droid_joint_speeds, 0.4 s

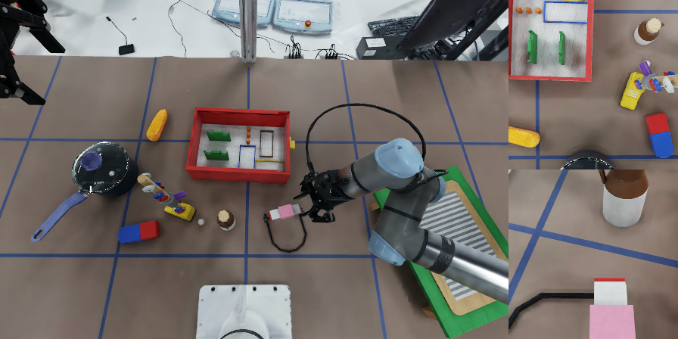R joints 32 -76 103 -48 127 -23, 336 -164 105, -12 48 -87, 97 24 0, 48. L joints -67 -145 -128 -20 -131 58, 437 270 513, 1 0 -100, -100 1 -1, 87. Camera 188 -20 788, 36 -1 -93, 0 -100 1

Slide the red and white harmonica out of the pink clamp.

[-0.04, 0.04, -0.05, 0.01, -0.04, 0.02, 0.45, 0.00, 0.00, 0.00, 0.00, 0.00, 0.00, 0.00]
